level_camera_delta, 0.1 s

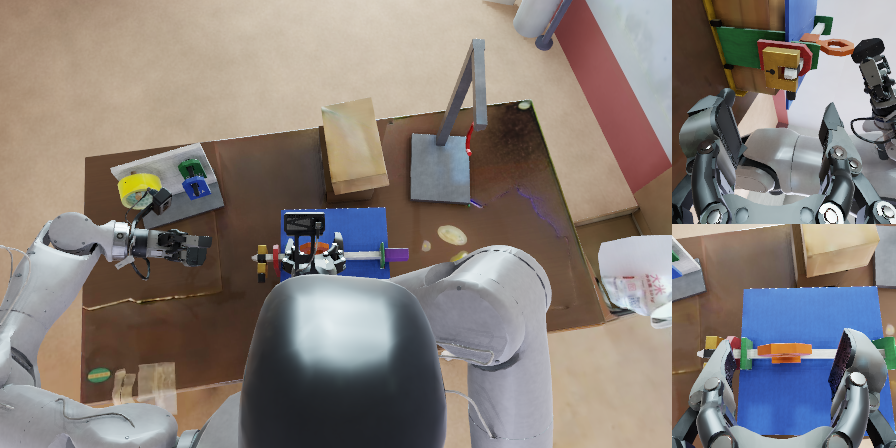R -30 952 324, -3 60 80, 100 1 3, 85. L -258 1031 339, 94 33 4, 33 -94 0, 67. Camera 1224, 1 93 35, 100 -1 0

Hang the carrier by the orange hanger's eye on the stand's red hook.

R501523500510499498501 L500500500500500500501
